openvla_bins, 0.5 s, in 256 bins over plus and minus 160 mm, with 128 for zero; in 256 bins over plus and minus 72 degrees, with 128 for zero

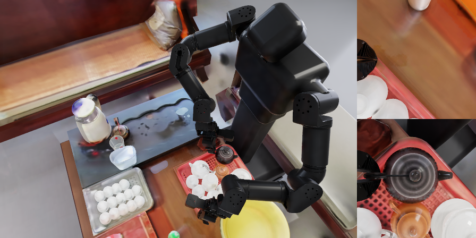R 184 170 1276, 24 59 77, -29 80 -53, 10. L 105 453 1113, -24 48 84, 29 -79 53, 0. Camera 1223, 0 -55 -83

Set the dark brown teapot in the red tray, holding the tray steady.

128 134 138 128 128 128 0 128 128 128 128 128 128 0
